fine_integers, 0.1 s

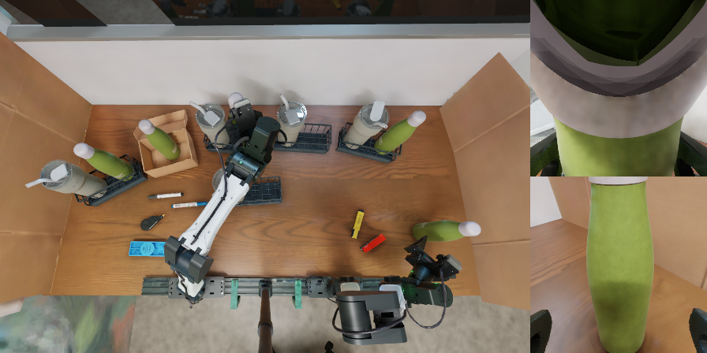R 134 -555 160, 71 -68 -21, -69 -72 -1, 90. L 526 76 325, 87 33 -36, 38 -92 6, 64. Camera 149 2 981, 27 0 -96, 0 -100 0
13424,-55466,15976,19752,-8069,16095,8964,52564,7604,32523,-23984,-5194,-16703,6409

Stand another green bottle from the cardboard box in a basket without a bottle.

13426,-55463,15974,19764,-8069,16108,9080,53256,6833,32228,-23346,-6133,-17122,2380
